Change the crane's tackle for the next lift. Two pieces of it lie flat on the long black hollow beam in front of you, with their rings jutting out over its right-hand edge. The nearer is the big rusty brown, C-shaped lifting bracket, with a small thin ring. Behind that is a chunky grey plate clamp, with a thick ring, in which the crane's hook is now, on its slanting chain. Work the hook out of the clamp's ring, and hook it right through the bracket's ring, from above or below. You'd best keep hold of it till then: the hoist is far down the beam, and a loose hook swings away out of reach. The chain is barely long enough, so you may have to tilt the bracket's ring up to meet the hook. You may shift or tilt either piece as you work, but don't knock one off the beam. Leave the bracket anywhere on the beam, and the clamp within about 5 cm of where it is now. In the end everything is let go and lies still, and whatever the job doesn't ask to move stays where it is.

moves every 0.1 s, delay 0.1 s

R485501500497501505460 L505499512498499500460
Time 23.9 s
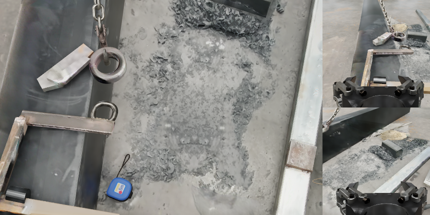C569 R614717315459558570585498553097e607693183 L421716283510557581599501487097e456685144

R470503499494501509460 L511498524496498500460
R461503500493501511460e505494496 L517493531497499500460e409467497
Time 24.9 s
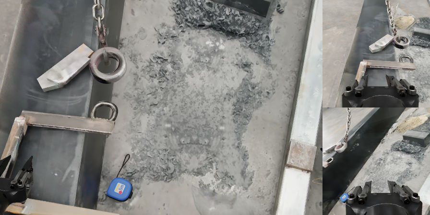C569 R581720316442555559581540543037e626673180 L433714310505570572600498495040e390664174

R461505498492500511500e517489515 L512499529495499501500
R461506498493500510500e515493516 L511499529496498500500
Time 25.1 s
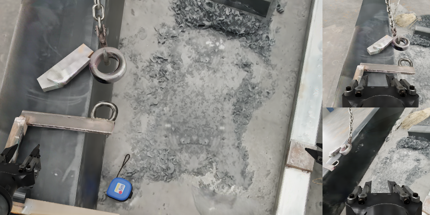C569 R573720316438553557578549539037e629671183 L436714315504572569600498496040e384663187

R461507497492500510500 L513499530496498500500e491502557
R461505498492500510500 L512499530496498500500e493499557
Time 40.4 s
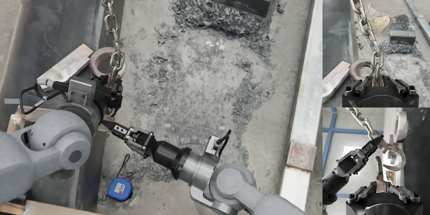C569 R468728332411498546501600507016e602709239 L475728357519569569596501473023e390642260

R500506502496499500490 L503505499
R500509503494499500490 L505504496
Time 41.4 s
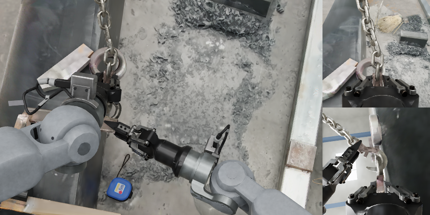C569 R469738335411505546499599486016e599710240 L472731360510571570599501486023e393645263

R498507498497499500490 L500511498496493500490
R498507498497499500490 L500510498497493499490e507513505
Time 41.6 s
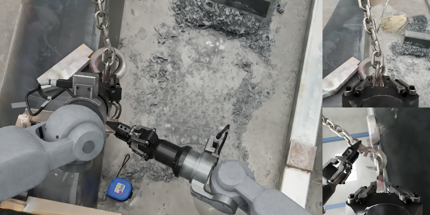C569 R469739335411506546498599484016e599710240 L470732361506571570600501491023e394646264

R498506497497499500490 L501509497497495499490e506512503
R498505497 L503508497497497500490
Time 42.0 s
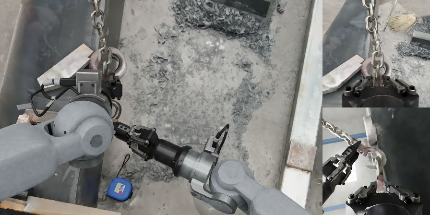C569 R469740335411507546497598481016e598710240 L469733362500572569600501499023e396649266

R499508496497499499490 L500509497497495499490
R499507496497499499490 L501508497497496500490
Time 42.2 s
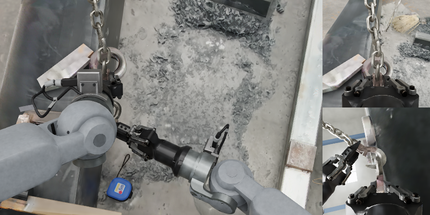C569 R469740335411507546497598480015e598710240 L469734363498573569600500503023e397650266

R499506496 L503506496
R498506495 L504506495
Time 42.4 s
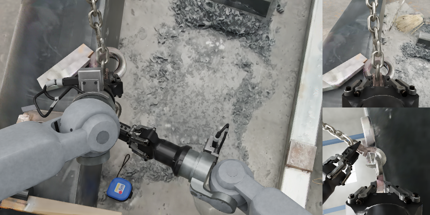C569 R469741335412507546497598479015e598710240 L468734363495573568600501506023e398650267

R498506495 L504506495
R498506495 L504506494
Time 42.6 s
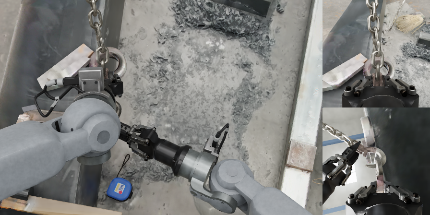C569 R469741336412507546497598479015e598710240 L468734363495573568600501506023e398650267

R498506495 L504506494
R499505495 L504506494
R499505495 L504506494
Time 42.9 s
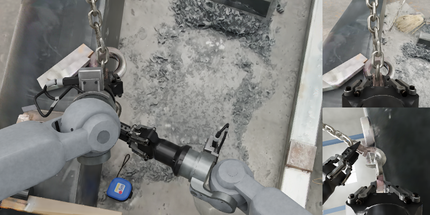C569 R469741336412508546497598478015e598710240 L468734363495573568600501506023e398650267

R499505495 L504505494
R499505496500499499530 L504505494498501499530
R499504496500499499530 L504506494498501499530
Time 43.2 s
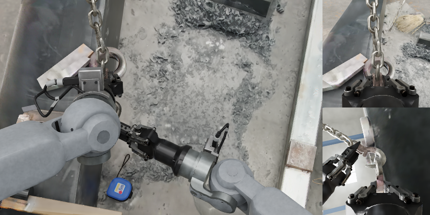C569 R469741335411508546497598478017e598710240 L468734363495573568600500506024e398650267

R499503497500499499525 L503504496499501500525
R500503498500499500509 L500499501500500500508
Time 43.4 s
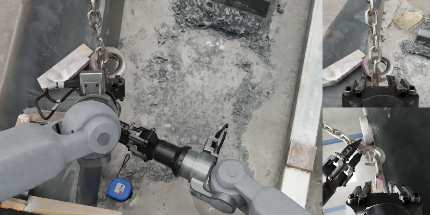C569 R468741335411508545497597478040e598710240 L469736361496574567600500505047e398651267

L500498502
L500498502
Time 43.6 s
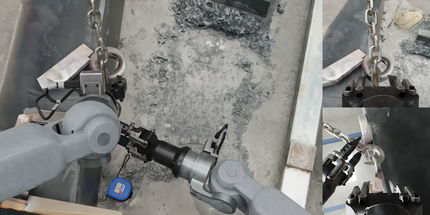C569 R468742334411508545497597478044e598710240 L469736361496575566600500505051e398651267

L500498502
L500498502
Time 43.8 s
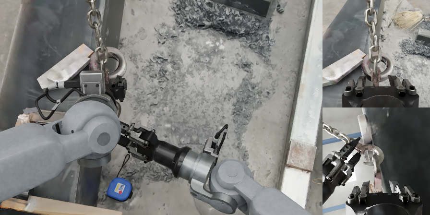C569 R468742334411508545497597478045e598710240 L469736361496575566600500505051e398651267

R510499496 L500488491
R520498491 L499477481
R526498488 L499472475
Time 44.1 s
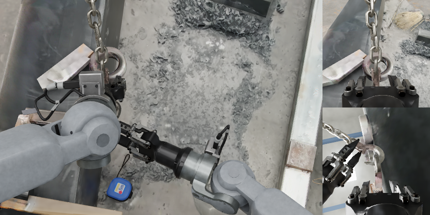C569 R470741333411508544498598478045e600710239 L469733359496575566600500506051e397650266

R518497493 L501481483
R517496494 L499481482
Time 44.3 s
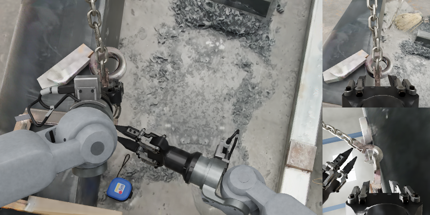C569 R475741331411508544498597478045e604708236 L468728355496574567600500506051e394647264

R521494492 L494477478e486497482
R525496490 L493473477e485497480
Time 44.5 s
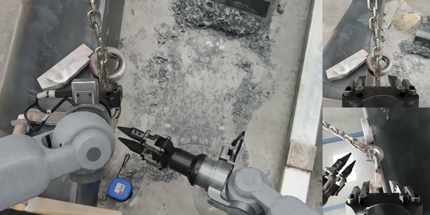C569 R478740329411508544498598478045e607707235 L467724351496575567600500506051e392646261

R518496493 L497483482
R514495495 L497487485
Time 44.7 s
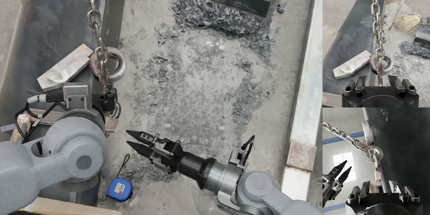C569 R482740327411508544498597478045e610705233 L466719347496574567600500506051e389646258

R513493495 L495486486
R513494495 L495486488
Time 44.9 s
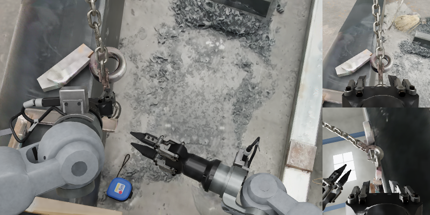C569 R484739326411508544498598478045e613704232 L465717344496575567600500505051e388644255

R511495496e513491500 L496489490
R509496498e512492502 L496491492
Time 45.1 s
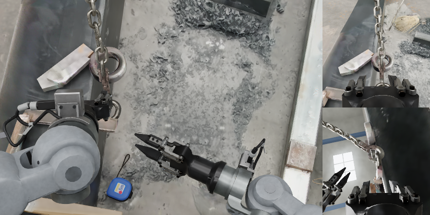C569 R487738325411508544498598478045e615702231 L464714342497575567600500505051e386643253

R506498497 L497493493
R504498497 L498494494
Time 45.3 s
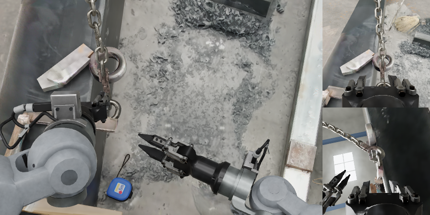C569 R488737325411508544498598478045e617701231 L463713341497574567600500505051e385642252

R504498497 L498495495
R504499498 L497496496
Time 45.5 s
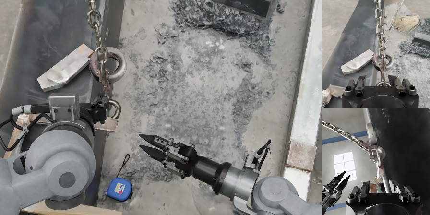C569 R489737324411508544498598478045e618700231 L463712340497575567600500505051e385642251

R505498499 L497496496
R505498500 L497496496
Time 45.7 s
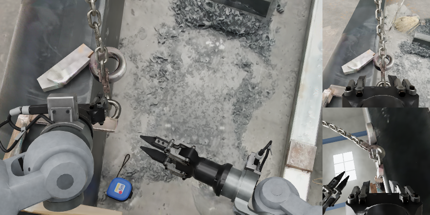C569 R489737323411508544498598478045e618700231 L463711339497574567600500505051e384642251

R504498500 L498496496
R503498500 L499498497
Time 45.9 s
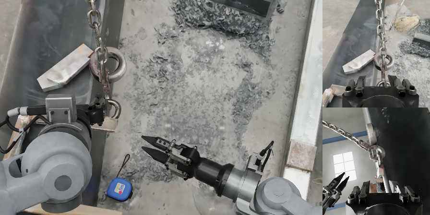C569 R490736323411508544498598478045e619700231 L462710339497574567600500505051e384641250

R502499500 L499499499
hold
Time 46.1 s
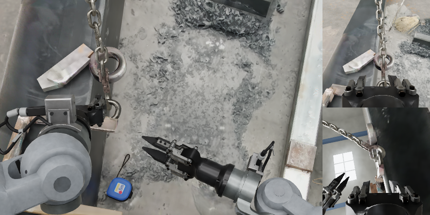C569 R490736323411508544498598478045e619699231 L462710338497574567600500505051e384641250

hold
hold
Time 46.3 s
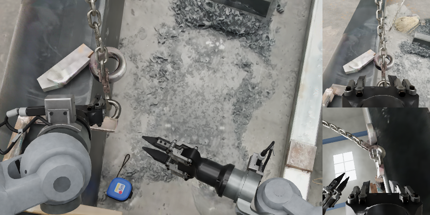C569 R490736323411508544498598478045e619699231 L462710338497574567600500505051e384641250

hold
hold
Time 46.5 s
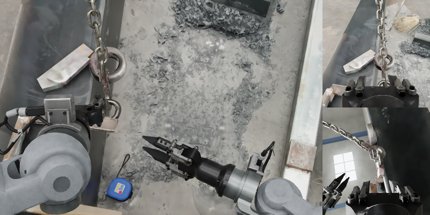C569 R490736323411508544498597478045e619699230 L462710338497575567600500505051e384641250

hold
hold
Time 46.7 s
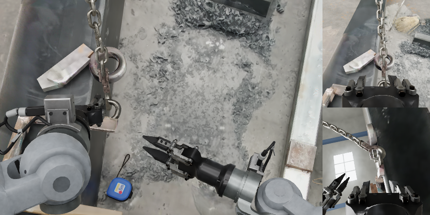C569 R490736323411508544498597478045e619699230 L462710338497575567600500505051e384641250

hold
hold
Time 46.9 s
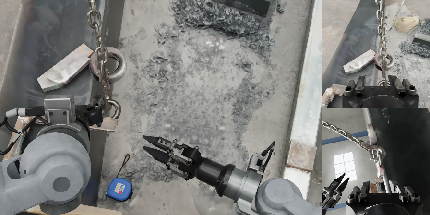C569 R490736323411508544498597478045e619699230 L462710338497575567600500505051e384641250

hold
hold
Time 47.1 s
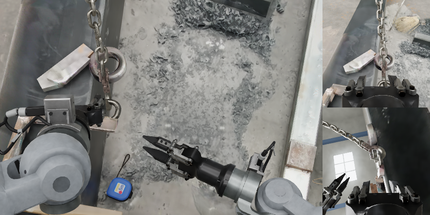C569 R491736323411508544498597478045e619699230 L462710338497575567600500505051e384641249

done
